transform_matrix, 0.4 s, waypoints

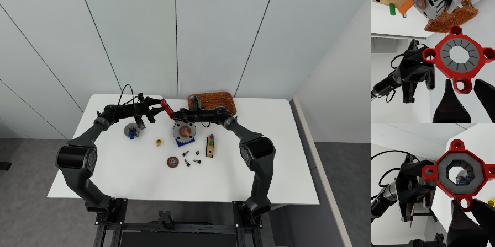R 394 36 250, 18 93 -31, 22 -35 -91, 24. L 423 102 294, 45 -84 -31, 89 46 4, 38. Camera -117 -13 1014, 52 -1 -85, 2 -100 2
right matrix: 0.958 0.222 0.184 0.394 -0.098 -0.348 0.932 0.036 0.271 -0.911 -0.312 0.250; gripper: 0.024
left matrix: -0.108 0.886 0.451 0.423 0.291 0.462 -0.838 0.102 -0.951 0.041 -0.308 0.294; gripper: 0.038

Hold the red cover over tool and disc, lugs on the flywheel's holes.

right matrix: 0.957 0.224 0.184 0.394 -0.097 -0.350 0.932 0.036 0.273 -0.910 -0.313 0.250; gripper: 0.040
left matrix: -0.107 0.885 0.452 0.424 0.291 0.463 -0.837 0.102 -0.951 0.042 -0.308 0.294; gripper: 0.000
